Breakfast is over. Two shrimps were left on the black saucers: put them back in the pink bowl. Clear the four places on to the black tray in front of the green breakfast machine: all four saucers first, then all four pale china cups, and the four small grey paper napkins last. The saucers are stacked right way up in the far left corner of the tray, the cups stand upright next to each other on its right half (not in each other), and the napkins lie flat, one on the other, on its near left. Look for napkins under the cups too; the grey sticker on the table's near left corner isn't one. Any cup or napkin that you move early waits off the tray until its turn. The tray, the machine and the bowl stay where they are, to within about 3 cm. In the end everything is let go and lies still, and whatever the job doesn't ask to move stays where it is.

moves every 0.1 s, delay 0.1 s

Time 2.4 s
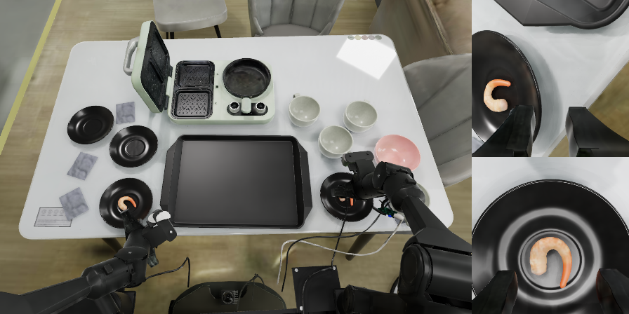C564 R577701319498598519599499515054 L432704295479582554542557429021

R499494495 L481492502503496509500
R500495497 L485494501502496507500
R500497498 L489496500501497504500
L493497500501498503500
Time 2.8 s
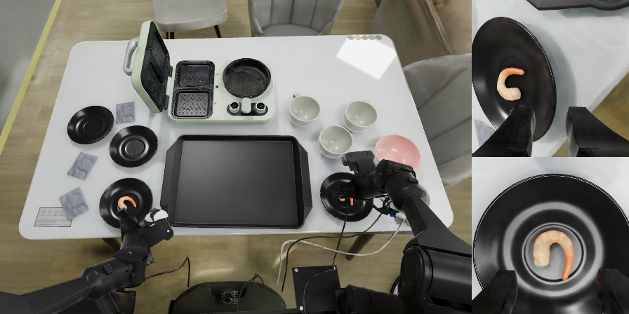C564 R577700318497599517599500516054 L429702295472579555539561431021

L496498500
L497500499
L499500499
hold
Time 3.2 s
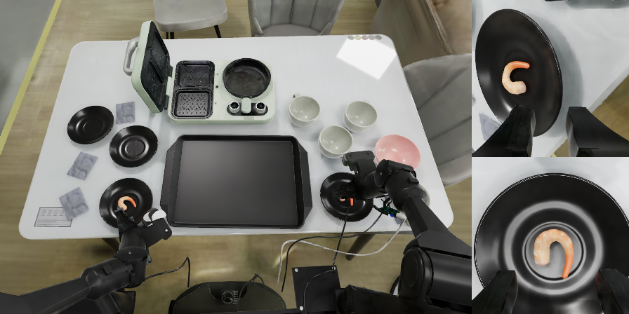C564 R577700318497599517599500516054 L427701295470578555539563433021

hold
R500505507503499499500 L501506504501501498500
R501510513505497499500 L502512508501502497500
R500520514504497499500 L499519510
R499530510501496500500 L497523510500501499500
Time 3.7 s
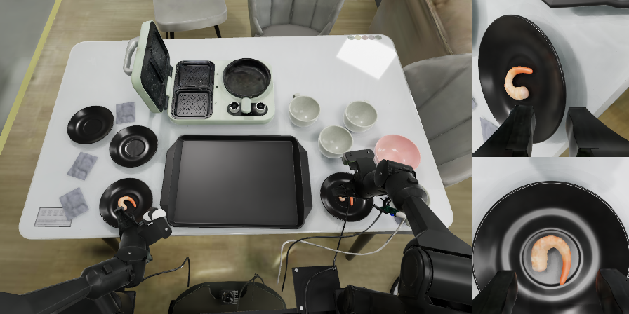C564 R578700320498598520598499518054 L428702297472577557539564434021

R498532503498498500500 L494521507499499500500
R497529499497498500500 L493518505498498501500
R497522499 L493514503
R498519499 L493512502
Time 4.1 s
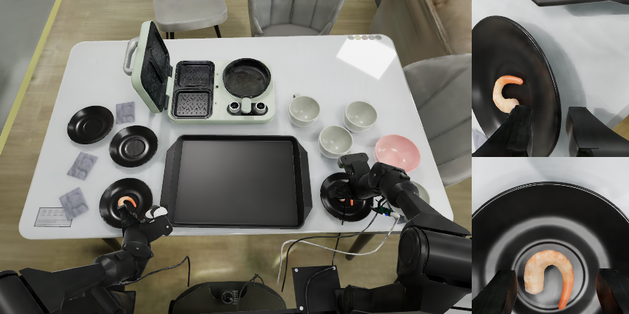C564 R578709321497598518598499520054 L426709300471577557538564433021

R498513500 L495508500
R498508500 L496505499
R498505500 L496504496498497499500
R498505500 L496504495498497499500
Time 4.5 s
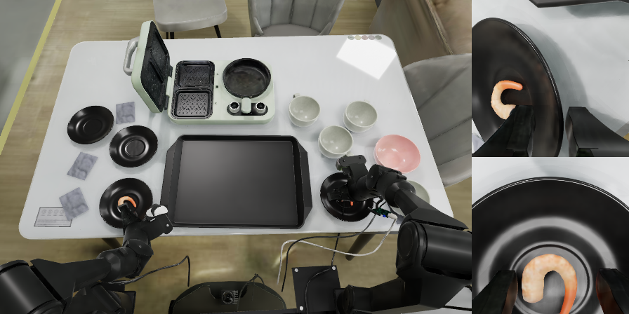C564 R578711321497598517598499520054 L426710302471577557537564433021

R498505500 L496504495498497500500
R498505500 L496504495498497499500
R498505500 L496504495498497499500
R498504499 L496504496498498500500
R498504499 L497504496
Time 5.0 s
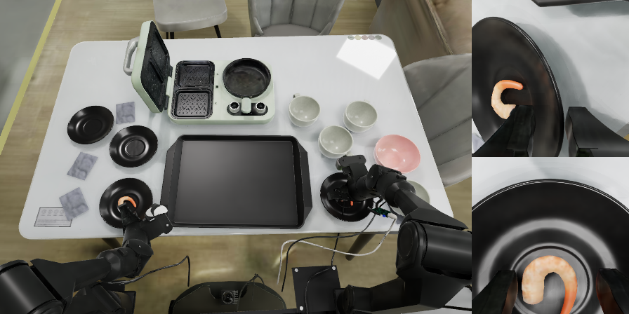C564 R578711321497598518598499520054 L426710302471577557537564433021

R498505499 L497504495498498500500
R498504499 L497504496
R499505498499501501477 L497505495498498500480
R499505498499501501477 L497506495498498500480
R500506498499500500489 L497503497499498500493
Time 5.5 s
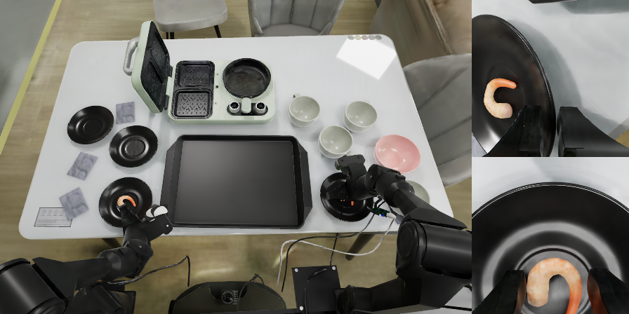C564 R577711321497598518598499520042 L425711301471577556538563432009

R500506498 L498504497499499501493
R500505498 L498504496498500501493
R500506498 L498504496
R500493498499500500506 L498498496
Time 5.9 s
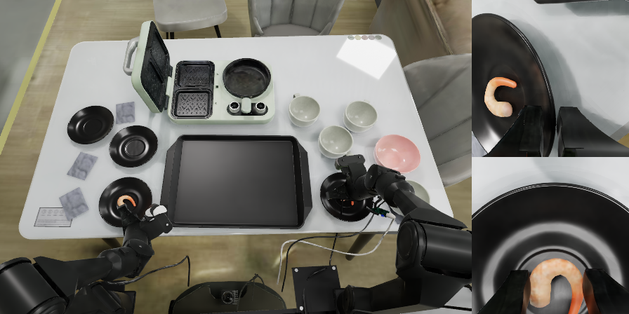C564 R577711321496598518598500520035 L425711301471577557540564434009

R501479497 L498493495
R506460501499502500500 L498484496
R512442506500503500500 L499477497
R530437520505507499500 L505465502500502501494
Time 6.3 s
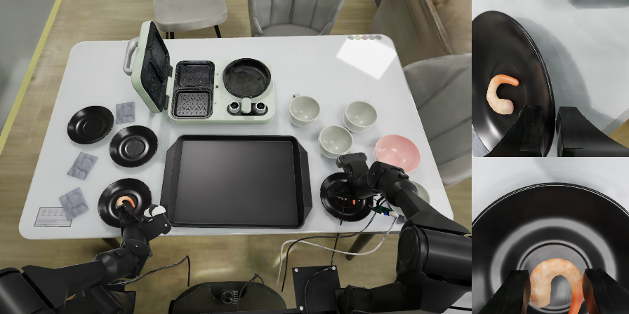C564 R577706321496598517598501520035 L425709300471578555540562432008

R544440528508509499500 L509455507
R556452535508511499500 L526450519504506500495
R561462539508512499500 L541449529506510498500
R563471542507513500500 L556460539508513498500
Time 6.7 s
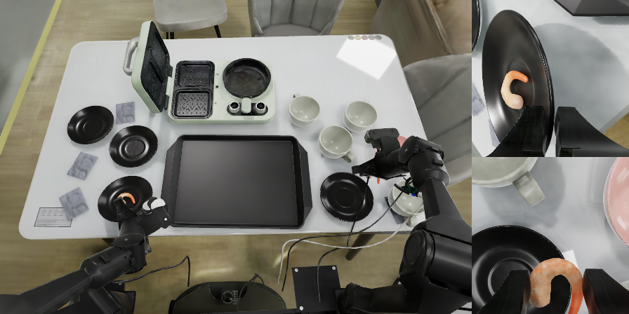C564 R592689332500597525600498509035 L429697302471578555539562432006

R563473544508513500500 L565472544508515498496
R555486540507512500500 L569484546507516500496
R548498535506510501500 L571488548508516500496
R530508522504507502500 L575487549509517499496
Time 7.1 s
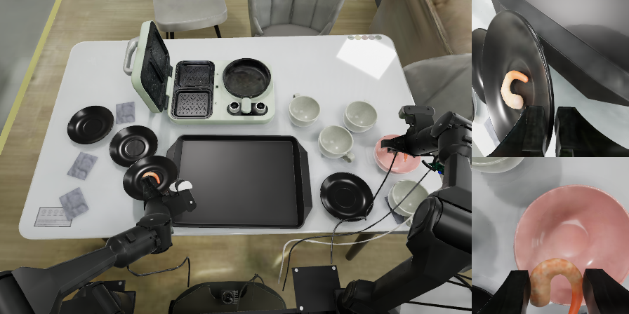C564 R612687347503596529600498496035 L446692315477576560531565430006

R516510512502505502500 L577485549509517498496
R507499507503503500500 L567493542508516499496
R505487507505502498500 L557502536506514500496
R505480507506502498500 L538507524505511500496
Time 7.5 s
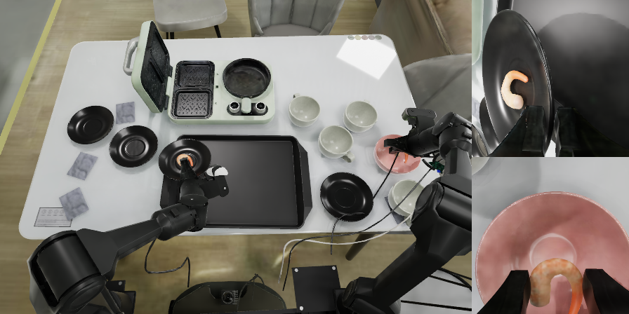C564 R617696349501597526600501491035 L464694327483574564522567429006

R504479506506502498500 L526506516505507499496
R504479506506501498500 L518493510506505497496
R504479506506501498500 L516482509506504496496
R503481505505501498500 L515478508506504495496
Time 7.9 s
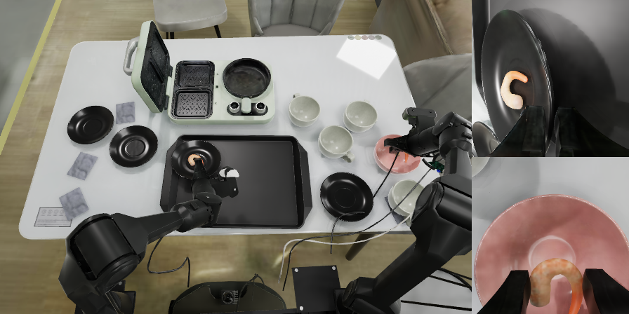C564 R617696350501596526600501491035 L470704331483575564514566427006

R502485504504501498500 L514478507506504496496
R501490502 L513478507505504496496
R501496501 L513478507505504496496
L511480506505504496496
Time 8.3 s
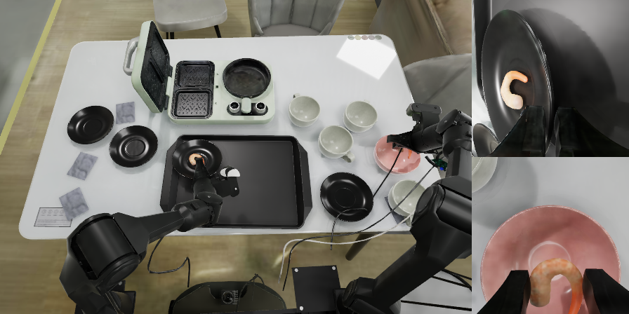C564 R618692351503595530600500490035 L471704332483574565515567427006

L508483504504503497496
L505489503503502498496
L502494502
L500498501
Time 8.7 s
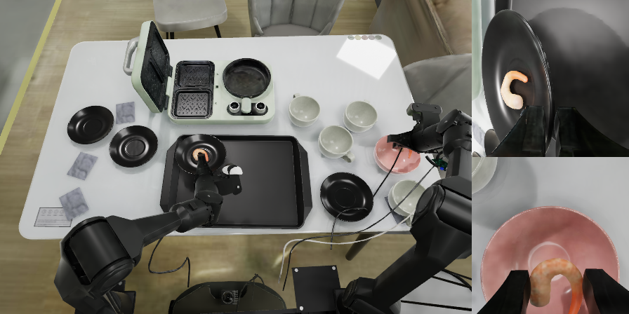C564 R618691351503595531600500490035 L474699333488572568514569429006

hold
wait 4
R501507501 L500503500502499500496
R502513502501500499500 L501506501503499500496
R502522503 L500512500503499501496
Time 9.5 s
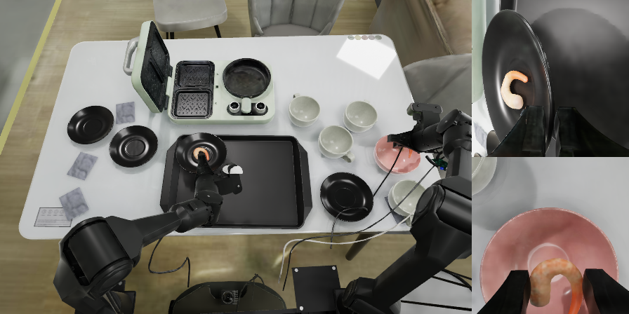C564 R618691351504595532599499490035 L475699334489571569515570431006

R500532501501499500500 L499519499
R498537498499499501500 L497521498
R497538496497498502500 L497519497
R497531496496499502500 L497515497
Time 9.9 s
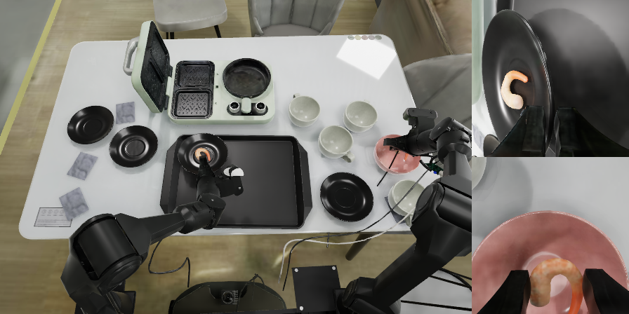C564 R619699352505594534599499489035 L475702334489569571516572432006

R497526496497499501500 L496513498
R497518496 L496510498
R497512497 L495507498500499503496
R497509497498498501500 L494505497500499503496
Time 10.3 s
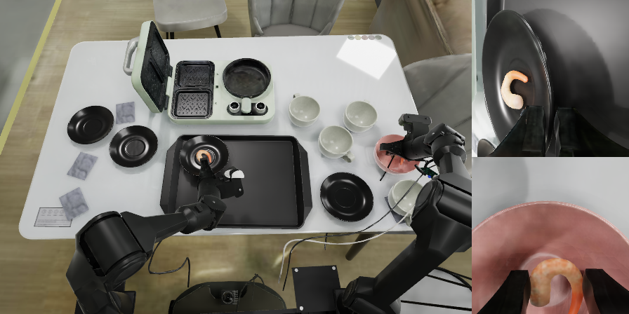C564 R619704352504594533599499489035 L476705334490570571515572432006

R497508497498498501500 L494505497500499503496
R497508497498498501500 L494505497499499503496
R497508497 L495504498499498503496
R497507497 L495503498500498503496
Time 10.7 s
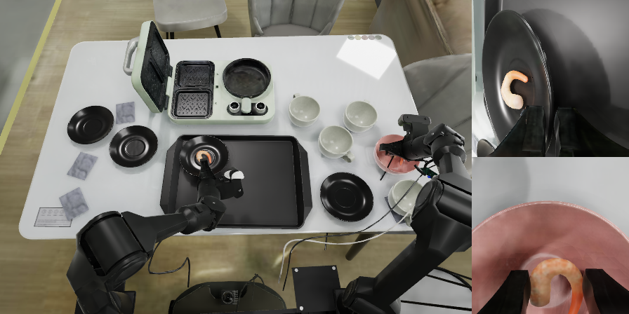C564 R618705352504595532599500490035 L476706334490570571515572432006

R498505498 L495502499
R499502499 L496501500
L497500500
L498500500
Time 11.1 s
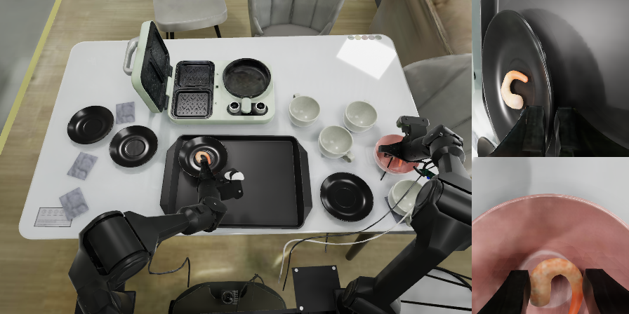C564 R618706351503595531600500490035 L475706334488569571514572432006

hold
hold
hold
hold
R499500500500500500514 L500500500500501500516
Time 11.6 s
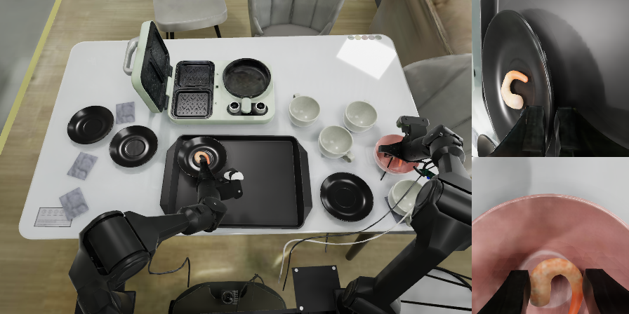C564 R618706351503595531600500490035 L474706334487569571514572432006

R499500500499500500514 L500500500500501500516
R499500500500500500507 L502496490499500500511
L504492481
R499487499 L503478477
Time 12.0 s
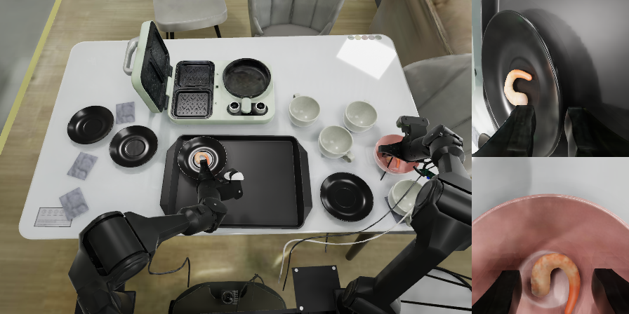C564 R618706351503595531600500490048 L475705333487569571514572432020

R499474499 L500468478
R497457499 L483469489498499499500
R496443500 L469475498496498499500
R479450499501497499500 L450489511495497499500
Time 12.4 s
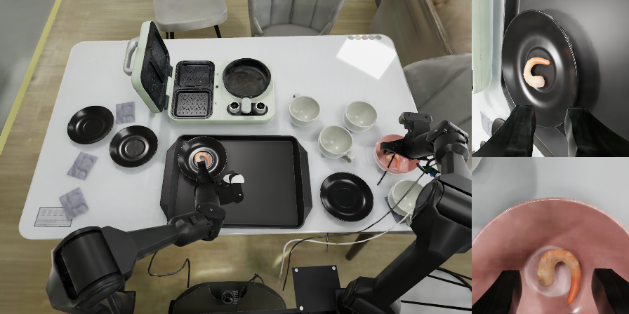C564 R617699351502595531600501491048 L473694328487569572515573433020

R463463498500494499500 L436500522494496499500
R443481498500490500500 L432507526493496498500
R430494498500488500500 L434509528494497497500
R424500498500488500500 L437508528494498495500
